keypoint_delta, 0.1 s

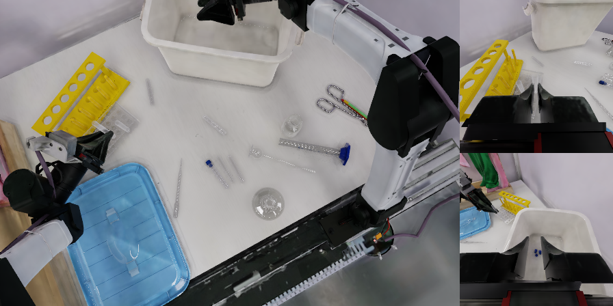R -61 525 421, -98 18 2, 3 2 100, 27. L -298 661 189, 43 11 89, 90 -3 -43, 10. Camera 741, -1 98 21, 100 1 0

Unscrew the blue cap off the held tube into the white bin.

R500500500500500495500500504 L498505498492498505511497496
